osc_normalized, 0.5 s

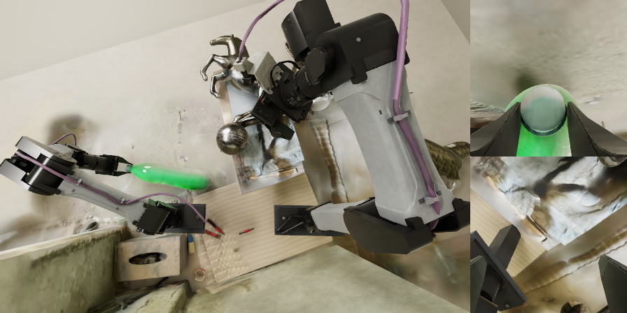R 256 -92 504, 6 33 -94, 89 -45 -10, 87. L 184 506 79, 1 -27 -96, 99 -13 5, 34. Camera 73 10 962, 19 2 -98, 2 -100 -1

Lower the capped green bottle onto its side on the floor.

[0.000, 0.000, 0.000, 0.000, 0.000, 0.000, -0.99, -0.014, 0.017, -0.103, 0.021, -0.001, 0.015, 1.00]
